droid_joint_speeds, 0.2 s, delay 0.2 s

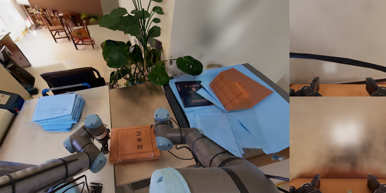R joints 90 -96 143 -138 -90 -95, 322 -151 36, 0 -1 -100, -100 -8 0, 88. L joints 48 -102 149 -138 -91 44, 297 185 35, 0 -3 -100, 100 8 0, 87. Camera -54 -67 898, 67 0 -74, -2 -100 -2

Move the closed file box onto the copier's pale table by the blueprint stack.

[0.18, 0.06, -0.06, -0.01, 0.00, 0.18, 0.00, 0.17, -0.07, 0.03, 0.04, 0.00, 0.17, 0.00]
